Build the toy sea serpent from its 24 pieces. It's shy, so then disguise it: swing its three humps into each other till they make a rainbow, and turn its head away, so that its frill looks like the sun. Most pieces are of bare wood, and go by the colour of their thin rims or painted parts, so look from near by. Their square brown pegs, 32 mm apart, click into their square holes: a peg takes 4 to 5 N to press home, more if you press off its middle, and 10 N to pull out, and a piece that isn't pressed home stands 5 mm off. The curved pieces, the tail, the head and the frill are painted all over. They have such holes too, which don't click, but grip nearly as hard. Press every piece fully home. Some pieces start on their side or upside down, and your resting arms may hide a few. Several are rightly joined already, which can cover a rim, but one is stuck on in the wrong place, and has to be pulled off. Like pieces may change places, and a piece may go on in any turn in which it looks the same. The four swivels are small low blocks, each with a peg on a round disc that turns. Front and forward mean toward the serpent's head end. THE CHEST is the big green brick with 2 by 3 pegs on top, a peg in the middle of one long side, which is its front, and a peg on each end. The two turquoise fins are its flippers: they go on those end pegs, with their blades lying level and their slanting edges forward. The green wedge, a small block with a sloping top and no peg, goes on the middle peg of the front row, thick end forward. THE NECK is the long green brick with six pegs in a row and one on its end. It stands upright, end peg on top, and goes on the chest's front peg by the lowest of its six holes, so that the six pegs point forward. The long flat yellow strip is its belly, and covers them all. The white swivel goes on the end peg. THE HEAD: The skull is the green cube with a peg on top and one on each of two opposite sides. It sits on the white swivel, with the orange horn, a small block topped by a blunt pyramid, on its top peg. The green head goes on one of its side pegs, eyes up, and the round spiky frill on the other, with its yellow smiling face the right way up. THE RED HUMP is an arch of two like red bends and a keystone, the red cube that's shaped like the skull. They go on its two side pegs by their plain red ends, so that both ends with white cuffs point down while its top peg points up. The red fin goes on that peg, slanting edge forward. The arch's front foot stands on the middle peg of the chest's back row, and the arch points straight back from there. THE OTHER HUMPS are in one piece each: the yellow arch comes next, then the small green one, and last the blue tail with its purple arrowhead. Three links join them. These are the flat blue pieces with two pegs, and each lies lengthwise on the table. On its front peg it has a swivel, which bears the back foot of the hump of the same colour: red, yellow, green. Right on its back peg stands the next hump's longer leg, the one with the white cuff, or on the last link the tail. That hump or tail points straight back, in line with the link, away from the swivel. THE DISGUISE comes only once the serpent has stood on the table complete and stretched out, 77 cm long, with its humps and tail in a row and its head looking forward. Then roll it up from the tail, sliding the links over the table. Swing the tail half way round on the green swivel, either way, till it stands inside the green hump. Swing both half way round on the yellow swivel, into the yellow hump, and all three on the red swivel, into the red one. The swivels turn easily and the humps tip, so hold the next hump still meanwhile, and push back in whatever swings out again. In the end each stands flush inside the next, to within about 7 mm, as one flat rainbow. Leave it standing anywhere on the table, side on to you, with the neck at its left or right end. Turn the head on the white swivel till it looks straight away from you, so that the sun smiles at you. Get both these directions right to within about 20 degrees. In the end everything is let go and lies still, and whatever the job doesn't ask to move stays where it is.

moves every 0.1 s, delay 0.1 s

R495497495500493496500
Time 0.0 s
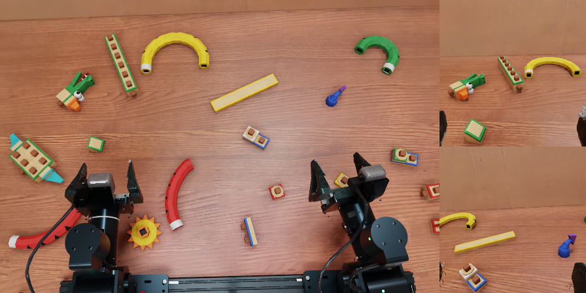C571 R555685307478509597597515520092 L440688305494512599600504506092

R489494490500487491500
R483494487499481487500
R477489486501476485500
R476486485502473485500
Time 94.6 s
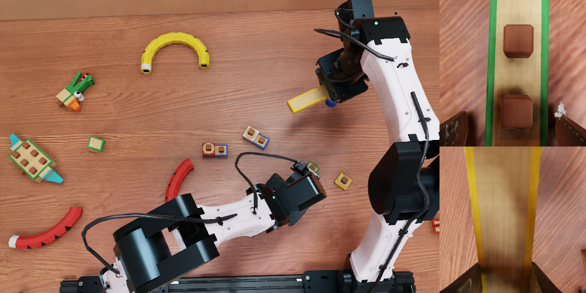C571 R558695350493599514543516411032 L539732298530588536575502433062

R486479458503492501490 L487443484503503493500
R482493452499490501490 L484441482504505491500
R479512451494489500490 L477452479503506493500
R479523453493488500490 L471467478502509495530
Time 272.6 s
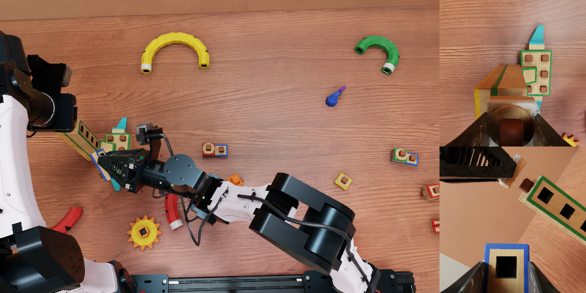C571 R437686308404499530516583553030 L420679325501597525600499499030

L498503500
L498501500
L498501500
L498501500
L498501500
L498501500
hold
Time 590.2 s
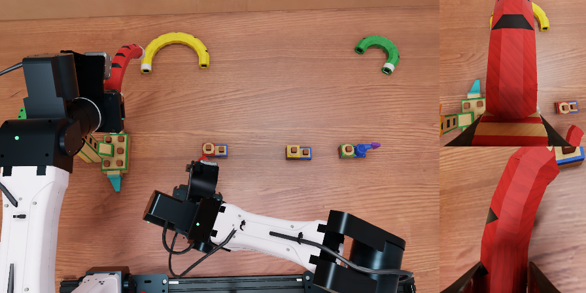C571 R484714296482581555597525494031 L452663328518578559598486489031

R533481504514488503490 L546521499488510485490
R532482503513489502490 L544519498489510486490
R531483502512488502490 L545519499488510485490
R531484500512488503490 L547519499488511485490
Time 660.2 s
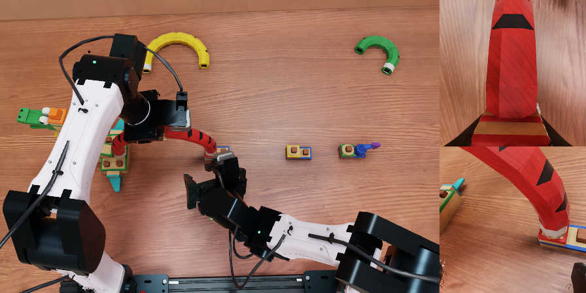C571 R488711308454551573589531534092 L465693323523597501503500400031

L497499505
L497499505
L497499504
L497499504
L497499505
L497499505
L497499505
L497498505
L497499505
L496499507503500500490
L494499509504500501490
L494498509504500501490
L495498507504500501490
L495497506503500501490
L495497506503500501490
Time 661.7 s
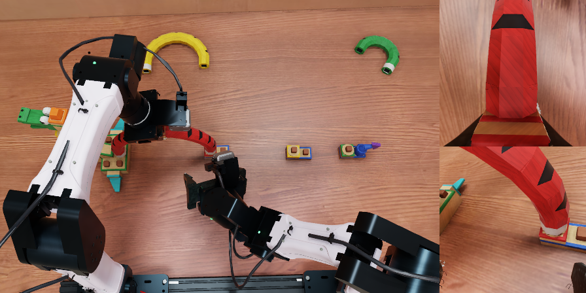C571 R488711308454551573589531534092 L465693324523597502504501400031

L495497505503500501490
L495497505503500501490
L495497505
L495497505
L495497505
L495497505
L496497503
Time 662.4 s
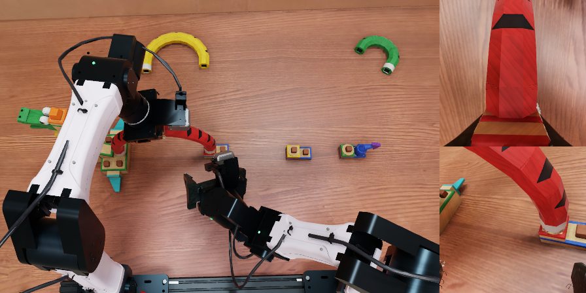C571 R488711308454551573589531534092 L464693325523597503504502400031

L498497502
L499497502
L499497502
L499497502
L499497502
L499497502
L499497502
L500497502
L500497502
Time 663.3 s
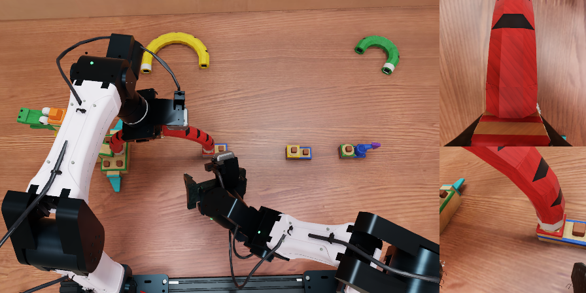C571 R488711308454551573589531534092 L464693325522597503504503400031

L500497502
L502494499
L505491496502501500490
L504491496
L504494496
L505498497
L505500497
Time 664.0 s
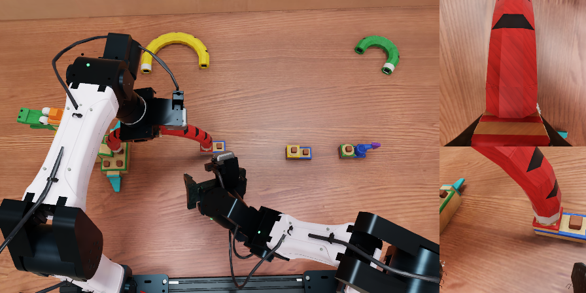C571 R488711308454551573589531534092 L463691325521598507504506400031

L506503496497500499490
L506506496496501499490
L506506496496501499490
L506507496496501499490
L506507496496501499490
L507508497495501499490
L507509497495500498490
L505509498495500497490
L504510498494499496490
L504510498494500495490
L504511498493500494490
L504511498494500495490
L506511498494500495490
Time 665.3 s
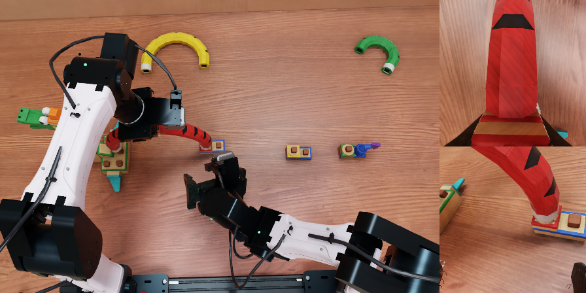C571 R488711308454551573589531534092 L462691325522597506504506400031

L507510497494500496490
L507510497494500496490
L506510497494500496490
L506510497494500496490
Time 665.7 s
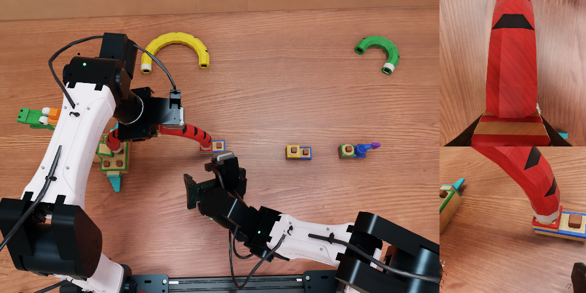C571 R488711308454551573589531534092 L462691325523597506504506400031

L506510497494500497490
L506510497494500497490
L506510497494500497490
L506510497494500497490
L506510497494500497490
L506510497494500497490
L506508498495500497490
L503506499497500498490
L501504499
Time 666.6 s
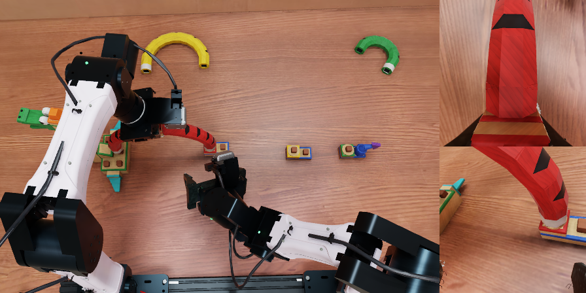C571 R488711308454551573589531534092 L464692325526596504504503400031

L501504499
L501504499
L501504499
L501504499
L500504499
L500504499
L500504499
L500504499
L500504499
L503503497
L505502496
L507501495498501500490
L506501496
L505500496
